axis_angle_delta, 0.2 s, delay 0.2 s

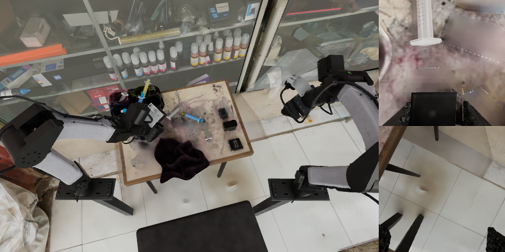R 268 -369 158, 30 24 -93, 63 -78 1, 79. L 252 141 24, 44 -46 -77, -72 -69 0, 40. Camera -182 1 837, 48 1 -88, 0 -100 -1

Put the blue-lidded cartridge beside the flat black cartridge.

right gripper: 7.9
left position: 0.5 -1.8 6.1; rotation: -0.04 -0.10 -0.99 4.5; gripper: 2.6
